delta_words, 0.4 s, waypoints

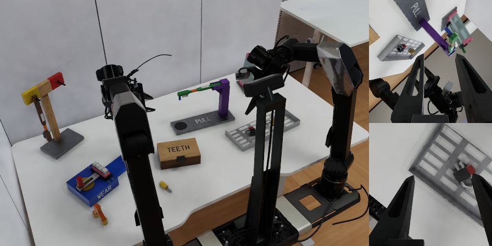R 213 786 1010, -42 91 -2, 36 19 91, 61. L -120 732 965, 51 60 62, -15 -65 75, 35. Camera 922, -1 65 76, 100 1 0

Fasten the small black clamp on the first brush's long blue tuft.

R right 2 down 38 away 7 tipaway 4 ccw 19 tipright 18 open 1 L right 0 open 1
